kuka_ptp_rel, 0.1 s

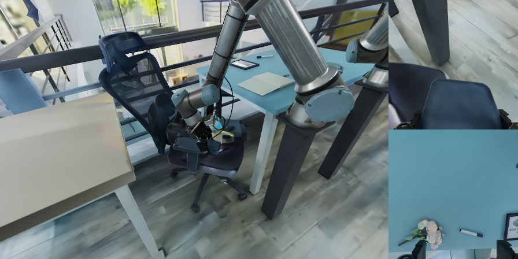R joints 45 -127 111 -94 -71 -40, 369 -372 425, 46 1 -89, 3 100 2, 87. L joints 131 -51 121 -135 -92 -4, 204 651 -146, -30 -31 -90, -72 70 0, 87. Camera -342 996 459, 72 -35 -60, -48 -88 -7

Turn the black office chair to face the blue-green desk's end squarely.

L: PTP_REL {A1 -0.25, A2 -0.05, A3 0.18, A4 -0.12, A5 -0.17, A6 -0.41}
L: GRIP(87.2)
